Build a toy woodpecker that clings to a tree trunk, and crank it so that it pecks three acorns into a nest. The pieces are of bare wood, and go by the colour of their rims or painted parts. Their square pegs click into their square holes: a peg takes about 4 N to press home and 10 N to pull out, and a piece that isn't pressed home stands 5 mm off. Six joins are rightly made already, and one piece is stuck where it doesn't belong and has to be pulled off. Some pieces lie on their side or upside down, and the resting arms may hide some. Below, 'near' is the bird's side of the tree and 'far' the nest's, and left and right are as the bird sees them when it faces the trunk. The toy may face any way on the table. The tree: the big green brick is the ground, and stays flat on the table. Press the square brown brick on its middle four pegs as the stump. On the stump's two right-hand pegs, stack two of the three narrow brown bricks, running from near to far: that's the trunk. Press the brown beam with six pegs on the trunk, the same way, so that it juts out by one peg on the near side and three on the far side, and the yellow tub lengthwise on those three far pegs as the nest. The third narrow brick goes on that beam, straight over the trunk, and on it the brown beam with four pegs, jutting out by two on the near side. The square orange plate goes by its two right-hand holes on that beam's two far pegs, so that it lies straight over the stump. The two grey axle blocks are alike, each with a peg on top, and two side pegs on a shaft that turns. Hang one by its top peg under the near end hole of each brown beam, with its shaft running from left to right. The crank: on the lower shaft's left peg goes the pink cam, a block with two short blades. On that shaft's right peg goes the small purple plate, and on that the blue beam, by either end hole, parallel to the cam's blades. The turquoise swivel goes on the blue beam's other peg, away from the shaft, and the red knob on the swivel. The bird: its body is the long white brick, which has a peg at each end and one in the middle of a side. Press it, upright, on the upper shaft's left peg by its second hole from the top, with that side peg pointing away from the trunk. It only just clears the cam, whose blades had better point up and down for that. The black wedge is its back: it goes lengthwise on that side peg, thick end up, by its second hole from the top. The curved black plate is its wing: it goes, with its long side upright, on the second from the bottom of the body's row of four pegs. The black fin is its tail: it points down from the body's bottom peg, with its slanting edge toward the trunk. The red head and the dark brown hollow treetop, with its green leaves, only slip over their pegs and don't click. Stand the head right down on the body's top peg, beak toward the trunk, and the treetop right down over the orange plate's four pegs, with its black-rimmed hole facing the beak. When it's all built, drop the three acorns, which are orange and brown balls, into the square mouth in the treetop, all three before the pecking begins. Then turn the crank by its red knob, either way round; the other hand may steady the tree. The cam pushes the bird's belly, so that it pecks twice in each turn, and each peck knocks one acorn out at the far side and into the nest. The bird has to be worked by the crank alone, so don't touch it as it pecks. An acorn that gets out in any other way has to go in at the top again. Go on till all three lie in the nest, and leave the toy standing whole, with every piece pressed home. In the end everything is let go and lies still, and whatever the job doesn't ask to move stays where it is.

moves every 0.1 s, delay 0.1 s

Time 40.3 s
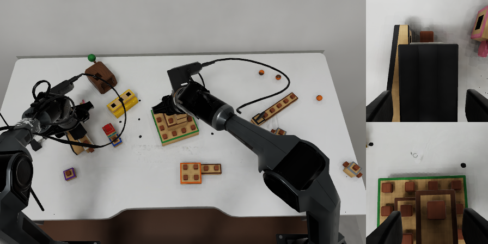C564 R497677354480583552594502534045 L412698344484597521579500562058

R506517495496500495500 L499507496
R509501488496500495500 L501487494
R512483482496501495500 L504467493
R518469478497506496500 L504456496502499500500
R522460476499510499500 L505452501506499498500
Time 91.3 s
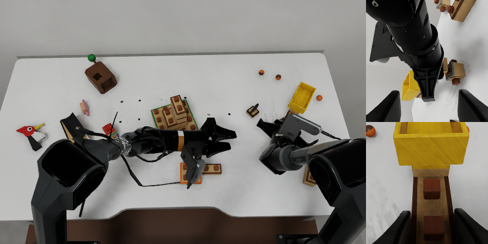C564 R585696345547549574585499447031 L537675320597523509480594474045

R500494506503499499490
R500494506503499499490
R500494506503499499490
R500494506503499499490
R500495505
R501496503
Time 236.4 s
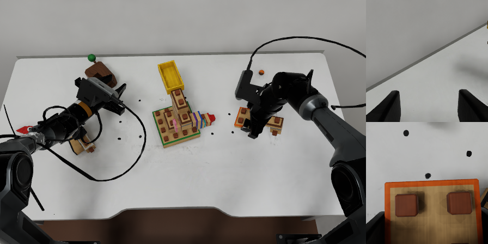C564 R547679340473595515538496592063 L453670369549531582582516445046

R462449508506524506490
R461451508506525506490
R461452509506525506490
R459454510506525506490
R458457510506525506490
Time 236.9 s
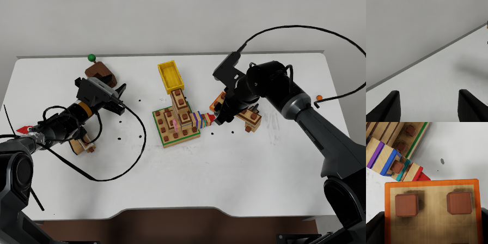C564 R529663343473592529566495575063 L453670369549531582582516445046

R460466510505524505490
R463471509504522505490
R471476508503518504490
R471479509504516503490
R470481510504516503490
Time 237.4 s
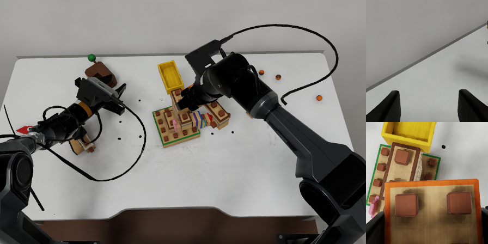C564 R510653346477589540584498554063 L453670369549531582582516445046

R479484508504513502490
R481488507503512502490
R483491507503510502490
R486491508503509502490
R491495507503508502490
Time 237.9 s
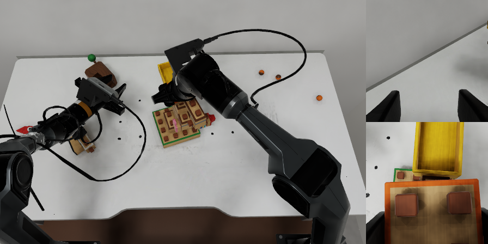C564 R498653348480587545591499541063 L453670369549531582582516445046

R495497505504507501490
R497498505504507501490
R498496506504506501490
R500498506504504501490
R502498506504503501490
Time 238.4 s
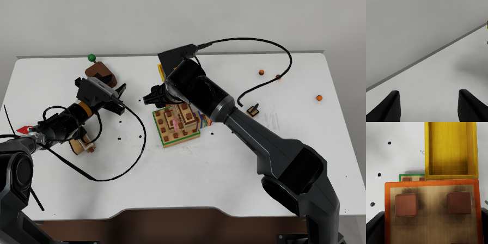C564 R495656348483587547594499535063 L453670369549531582582516445046

R503498506504502501490
R503498506503502501490
R503495505503502501490
R504494504503501501490
R504494504503501501490
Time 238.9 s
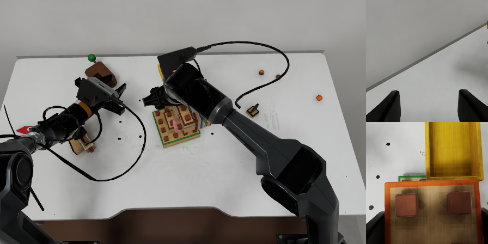C564 R494658348483586548594499534063 L453670369549531582582516445046

R504494504
R504494504
R505494504
R504495503
R503495502
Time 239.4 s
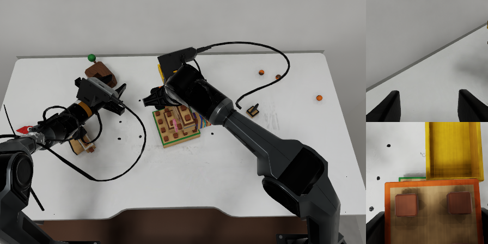C564 R494658348483586549594499534063 L453670369549531582582516445046

R503495502
R502495502
R502496501
R501496501
R501496501
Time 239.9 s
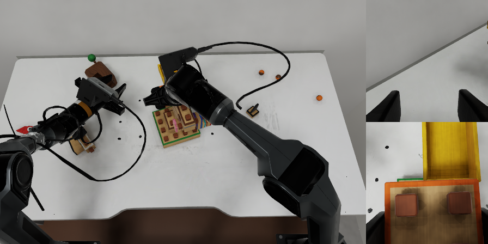C564 R495658349483585550594499533063 L453670369549531582582516445046

R500497500
R500497500
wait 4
R501499501499501500490
R503500501
R503502501
R502505500
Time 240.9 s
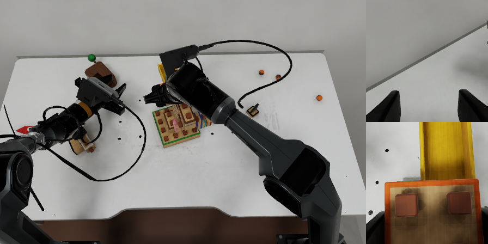C564 R495657349483585550595499533063 L453670369549531582582516445046

R501505499
R500505498
R500505498
R500505498
R500505499
R500504499
R500503499
R500503499
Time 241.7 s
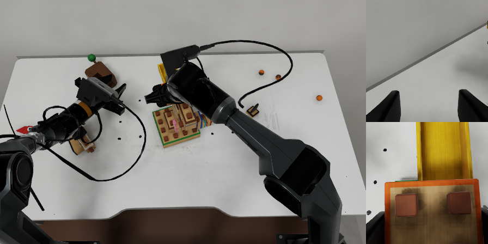C564 R496657350484585550595499532063 L453670369549531582582516445046

R500502500
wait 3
R499501500500500499490
R498503499
R498504500499500499490
R498505500
R498506500
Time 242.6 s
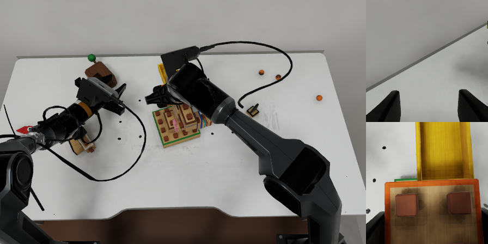C564 R496658349484586549595499532063 L453670369549531582582516445046

R498506500
R498506500
R498506500
R498506500
R498506500
R498506500
R498506500
R498505500
R499505500
R500503500
hold
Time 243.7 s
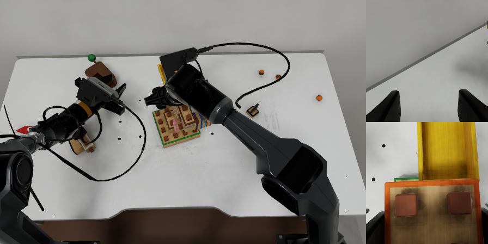C564 R495660350485586549595499532063 L453670369549531582582516445046

hold
R503514495497500497490
R505529491493501495490
R505529491492501495490
R508541488489501492490
R510554484485502489490
R510554483485502489490
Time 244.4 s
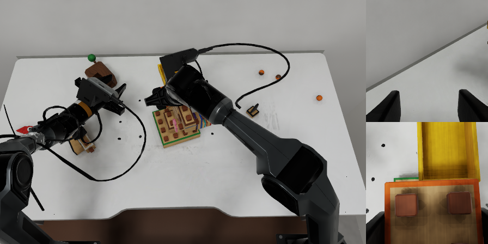C564 R495661349485586548595499533063 L453670369549531582582516445046

R506559485486501490490
R503569487486500490490
R504567487485501490490
R505565487485501490490
R506561487485501491490
R507562486485501492490
R506563485486501491490
R505562485487501492490
R505562485486501491490
R505563486486501491490
R504541490490500493490
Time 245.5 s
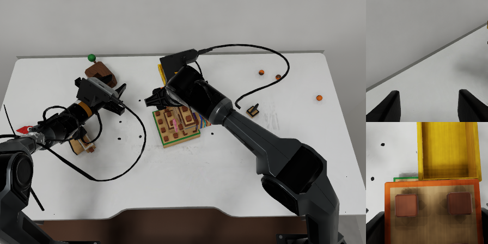C564 R495661349485586548595499532063 L453670369549531582582516445046

R503518494495500496490
R501501498498500498490
R501484502502500501490
R501488501
R501492500
R500492500
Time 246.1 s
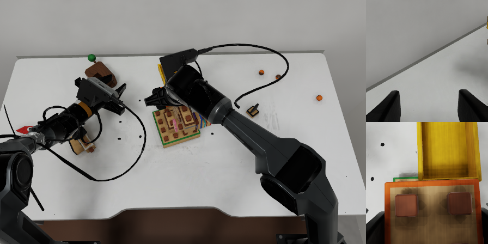C564 R495661350485586548595499532063 L453670369549531582582516445046

R500492500
R500492500
R500492500
R500492500
R500492500
R500493500
R500493500
R500493500
R500493500
R500498500
R500502500
R500502500501499500515
R500502500501499500515
R500502500501500500513
R500505501
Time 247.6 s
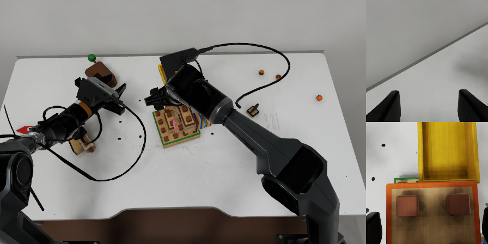C564 R495660349484586549595499533076 L453670369549531582582516445046

R500508501
R500508501
R500508500
R503495493 L495504490493495499500
R504481487498501499500 L490508480487490498500
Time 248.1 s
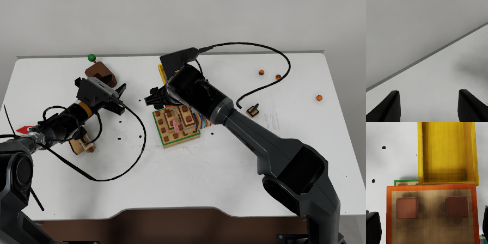C564 R495660350484585549594499533076 L453670369549531582582516445046

R511469482498503500500 L487510474483486497500
R517461481498506501500 L488510472482485496500
R516468485498506502500 L492507479486488497500
R525480492497510502500 L493506480487489497500
R535491498496513501500 L493506480488488497500
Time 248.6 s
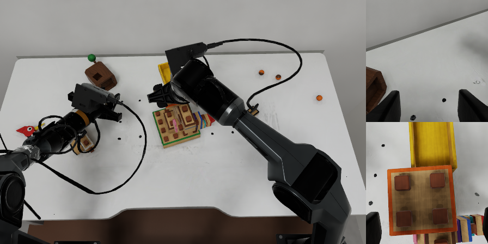C564 R499649345486586549596500528076 L447673360536546581591504458046

R538498500496515501500 L494505480488488497500
R543506504495517501492 L493506478488487496500
R544512505494519501492 L492506477487486496500
R537511505495516500495 L494506480489488496500
R535514506495517501500 L493506479488486496500
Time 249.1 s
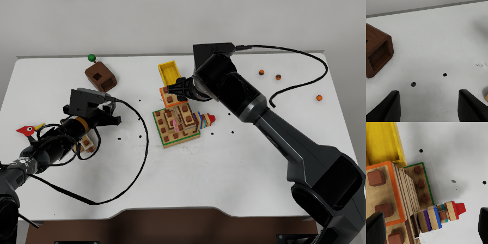C564 R514649346494588547600503508069 L444675353524557578596495474046

R536516507495518501500 L492506476487484496500
R530514506496515501500 L493506480489487497500
R530516507497516501493 L492507478489486497500
R532519508497518502493 L492507476488484496500
R526515507497514501500 L494506480491487497500
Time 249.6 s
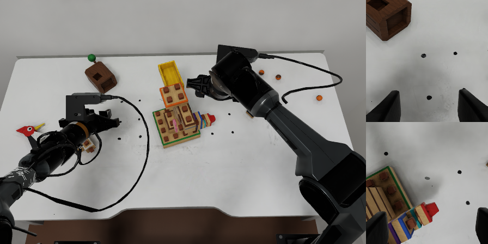C564 R526656348503591542599504485064 L440677345513568573599488494046

R527518507496516501500 L492507479490486497500
R529521508496517501500 L491507477489484497500
R524521506496515501500 L493506480491487498500
R526526507495516501500 L492507479490486498500
R527530508495517501500 L491508478489484498500
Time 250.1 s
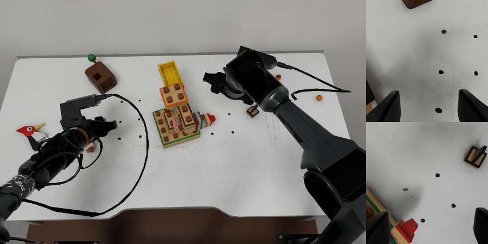C564 R537662351509592538593505464062 L437679338502576565598485516046

R523526506495514500500 L493507481491487498500
R524530506495516500500 L492507481491486499500
R525532507495517500500 L492506480490485499500
R523529506495515500500 L492505483491486500500
R524533506495516500500 L491507484491485500500
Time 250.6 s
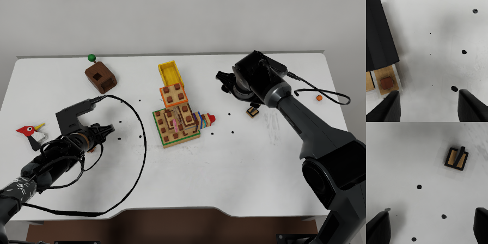C564 R546671354516594531583504445062 L433683330492585553592487536046

R524535507495516500500 L491509484490484501500
R520531505495513500500 L492509487491487501500
R519530504495512500500 L492514490489487503500
R516528503496511500500 L493517493488487503500
R513525502496509500500 L494516495489489503500
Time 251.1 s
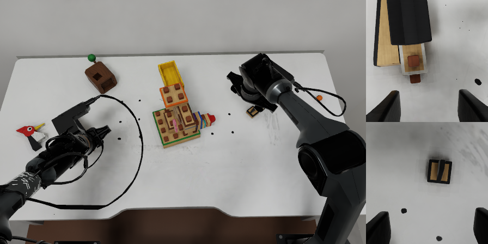C564 R554682357520595523572502430062 L430687325482590539583493555046

R511524502496508500500 L495514497492492502500
R509521501496506500500 L496512499495496502500
R508519501497505500500 L496511501497498501500
R506516500497505500500 L496509502
R505515500498504500500 L497505502
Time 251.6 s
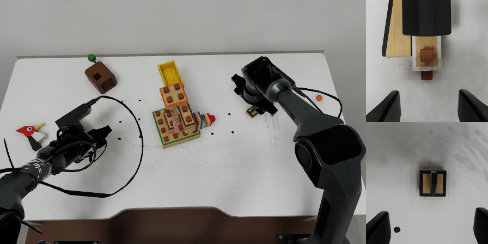C564 R557689358521596519565501424062 L428693324477593529579500562046

R505515499498502499500 L498502502
R504515500 L498500502
R505515499 L498500501
R505513499 L498500501
R504510498497502499500
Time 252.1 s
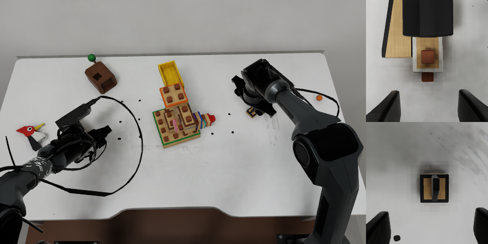C564 R558692359522596519564501423062 L428693324478593529579500562046

R504508498
R503506498
R503505498
R503504499
R502503499
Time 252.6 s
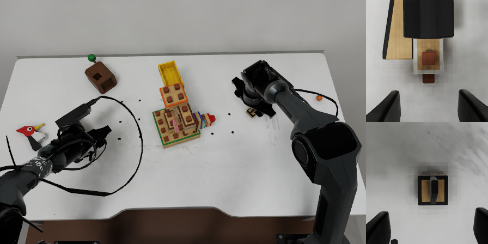C564 R558694359522596518564500423062 L428694324477593529579500562046

R502501500
hold
hold
hold
hold
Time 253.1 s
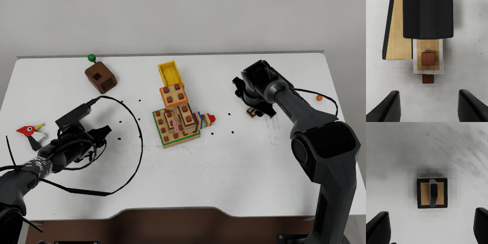C564 R559694359522596517563499423062 L428693324477593529579500562046

hold
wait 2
R501506501 L498507502
R502512502 L496515504500499501500
R503517503 L496520506
R504519503 L496522506
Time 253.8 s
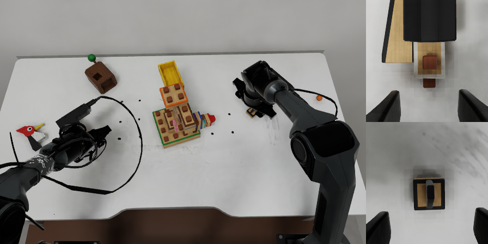C564 R559696359523596516563498422062 L427696325476593529578501562046

R503515503 L497516503
R503515502 L497514501
R502515502 L497514500
R502515502 L497515500
R502512501 L498511499
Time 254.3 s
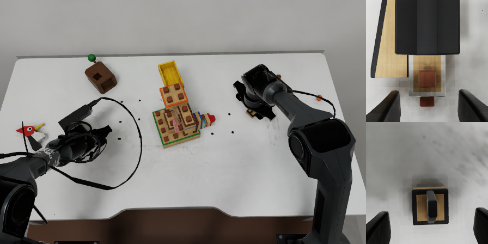C564 R561701360523596516563498422062 L425702328476592530578500563046

R502510501 L499509498
R502510501 L499509498
R502511501 L498511498
R502512501 L498511498
R502511501 L498510498
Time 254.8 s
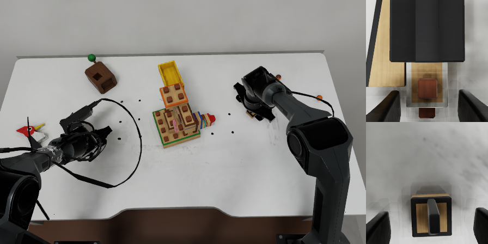C564 R561705361523596516563498422062 L425705329476592530578500563046

R501509500501500501460 L499507497499500500460
R500506500501500501460 L500505497499500500460
R500504499501500500460 L500504496499500499469
R500503499501499500470 L500504496499500499470
R500503499500499500471 L500503496499501500470
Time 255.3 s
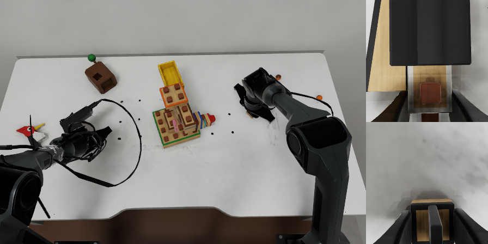C564 R562706361523596516562498422030 L424706329475592530578500563031

R499503499500499500471 L501503496499501500470
R499503499 L500503496
R499503499 L500504496
R499503499 L501503496
R499503499 L501503496
R499503499 L501503496
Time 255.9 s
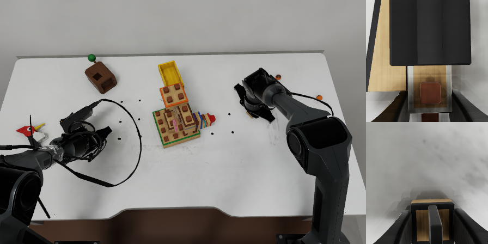C564 R562706361523596516562499422030 L424706330475592530578500563031

R499503499 L500503496
R499503499 L500503496
R499503499 L501503496
R499487499500499501490 L501488497
R499472498 L501473499500502500490
R492455492502494507490 L505463496501510500490
R484442486503489512490 L509458496502516500490
R479443482504486515490 L512463494502520500490
R478450480503486515490 L514469491501521500490
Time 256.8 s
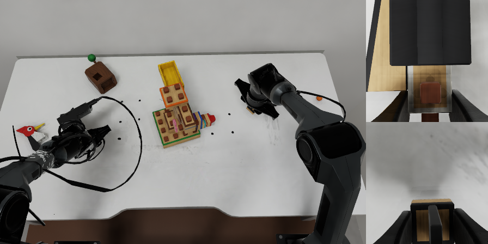C564 R559694359514597521568506427030 L426697328480592533584499554031

R482464483502489512490 L511479491500517500490
R481466483502488512490 L513481490500518499490
R479465482503487513490 L516480491501519498490
R483471486503489511490 L513483493501516498490
R481468486504488513490 L514482493502517498490
